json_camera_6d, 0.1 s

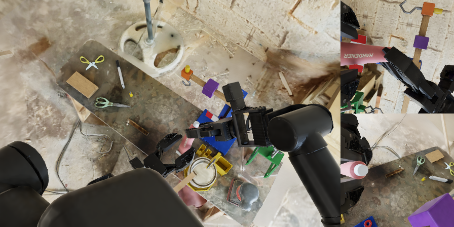R 76 56 752, -64 8 76, 73 -23 64, 29. L 56 102 782, 77 -58 26, 63 62 -47, 53. Camera 995, 0 -36 -93
{"right": {"position": [0.076, 0.056, 0.752], "rotation": [-0.227, -0.970, -0.087, 0.730, -0.228, 0.644], "gripper": 0.029}, "left": {"position": [0.056, 0.102, 0.782], "rotation": [-0.112, -0.522, -0.845, 0.629, 0.621, -0.467], "gripper": 0.053}}

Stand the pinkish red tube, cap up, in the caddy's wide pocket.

{"right": {"position": [0.076, 0.056, 0.752], "rotation": [-0.227, -0.970, -0.087, 0.730, -0.228, 0.644], "gripper": 0.000}, "left": {"position": [0.055, 0.104, 0.785], "rotation": [-0.107, -0.526, -0.844, 0.629, 0.621, -0.467], "gripper": 0.054}}
